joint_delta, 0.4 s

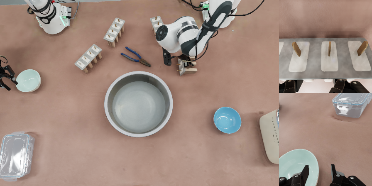R joints -29 15 -10 -144 78 128 -135, 437 -681 78, 53 53 -67, 56 -81 -19, 49. L joints -14 23 -33 -136 37 119 12, 296 311 37, -5 55 -84, -100 -3 4, 61. Camera 830 29 1042, -32 -2 -95, 2 100 -3

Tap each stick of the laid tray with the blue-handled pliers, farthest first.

R619402587478466634736535 L588392486365479718564460
